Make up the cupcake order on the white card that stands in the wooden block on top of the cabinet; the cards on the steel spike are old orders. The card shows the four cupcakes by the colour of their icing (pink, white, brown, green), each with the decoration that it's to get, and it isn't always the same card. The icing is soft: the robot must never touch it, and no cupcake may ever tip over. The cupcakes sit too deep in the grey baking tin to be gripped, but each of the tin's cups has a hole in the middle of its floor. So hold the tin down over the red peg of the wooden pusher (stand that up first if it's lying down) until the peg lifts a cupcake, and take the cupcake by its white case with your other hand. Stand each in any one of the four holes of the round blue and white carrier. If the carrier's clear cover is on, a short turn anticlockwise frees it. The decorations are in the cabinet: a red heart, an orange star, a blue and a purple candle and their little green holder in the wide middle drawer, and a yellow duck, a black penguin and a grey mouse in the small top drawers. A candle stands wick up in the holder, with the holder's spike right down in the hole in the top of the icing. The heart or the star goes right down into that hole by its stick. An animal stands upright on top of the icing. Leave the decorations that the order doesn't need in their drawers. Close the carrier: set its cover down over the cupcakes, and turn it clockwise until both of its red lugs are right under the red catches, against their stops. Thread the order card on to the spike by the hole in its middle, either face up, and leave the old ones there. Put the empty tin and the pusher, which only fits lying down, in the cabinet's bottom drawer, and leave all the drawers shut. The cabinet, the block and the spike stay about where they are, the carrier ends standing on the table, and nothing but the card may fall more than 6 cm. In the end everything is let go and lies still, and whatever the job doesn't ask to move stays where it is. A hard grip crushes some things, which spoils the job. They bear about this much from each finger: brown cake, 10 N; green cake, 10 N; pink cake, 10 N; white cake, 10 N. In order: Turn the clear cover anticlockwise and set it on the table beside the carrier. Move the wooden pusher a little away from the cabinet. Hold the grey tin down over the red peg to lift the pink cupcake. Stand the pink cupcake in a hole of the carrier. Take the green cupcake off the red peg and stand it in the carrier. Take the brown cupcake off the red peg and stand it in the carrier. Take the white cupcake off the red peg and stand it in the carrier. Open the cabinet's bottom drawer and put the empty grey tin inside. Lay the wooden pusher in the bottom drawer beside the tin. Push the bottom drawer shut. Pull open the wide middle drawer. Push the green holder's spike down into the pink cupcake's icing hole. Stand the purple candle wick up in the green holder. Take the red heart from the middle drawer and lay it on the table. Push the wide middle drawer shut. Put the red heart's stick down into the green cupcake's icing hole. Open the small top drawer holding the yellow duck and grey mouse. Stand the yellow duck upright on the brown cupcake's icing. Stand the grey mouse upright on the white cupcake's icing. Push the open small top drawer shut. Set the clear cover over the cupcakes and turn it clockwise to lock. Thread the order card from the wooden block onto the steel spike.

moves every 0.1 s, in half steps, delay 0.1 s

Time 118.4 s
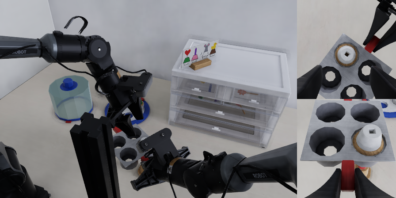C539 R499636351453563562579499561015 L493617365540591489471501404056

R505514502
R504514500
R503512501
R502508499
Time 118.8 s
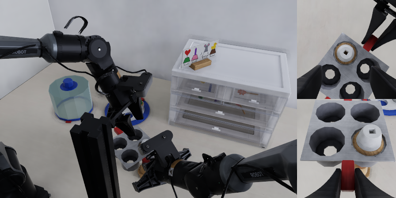C539 R500638351453563562579499561015 L493617365540591489471501404056

R500504500
hold
hold
R500508500
R500514500
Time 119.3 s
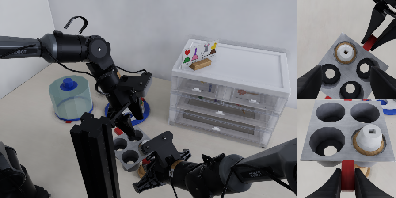C539 R500638351453563562579499561015 L493617365540591489471501404056

R500516500
R500518500
R500514500
R500514500
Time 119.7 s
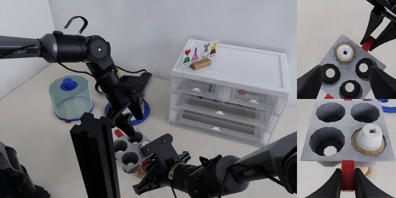C539 R500640352453563562579499561015 L493617365540591489471501404056

R502518499
R501518497
R501518497
R501520497
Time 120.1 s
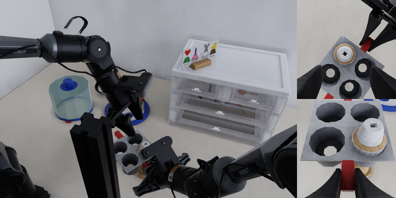C539 R500642352453563562579499561015 L493617365540591489471501404056

R501518497
R501518497
R501520497
R501518497
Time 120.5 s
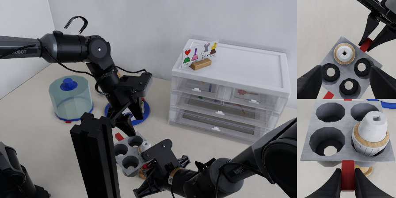C539 R500645352453563562579499561015 L493617365540591489471501404056

R501514497
R501510497
R501506497
R501506497
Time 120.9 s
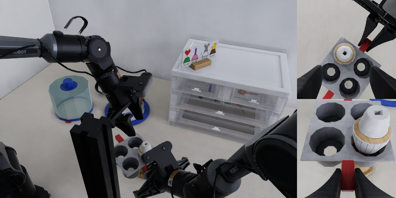C539 R500646352453562562579499561015 L493617365540591489471501404056

R501506497
R501504497
R501504497
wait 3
L508528499
L514554497
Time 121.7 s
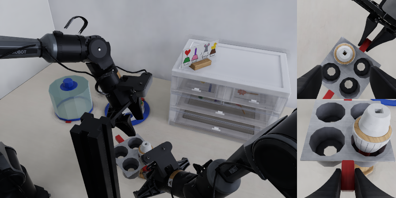C539 R500647352453563562579499561015 L493617365539591488470501404056

L523572497
L527568502
L524544505505500496500
L522534506506500493500
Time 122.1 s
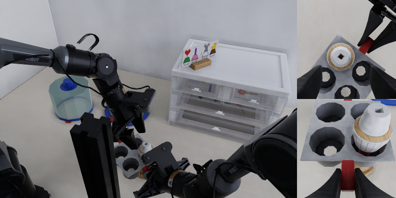C539 R500647352453563562579499561015 L494629364537592487471498404056

L522528506504500494500
L519530505505500496500
L517522504
L515518505
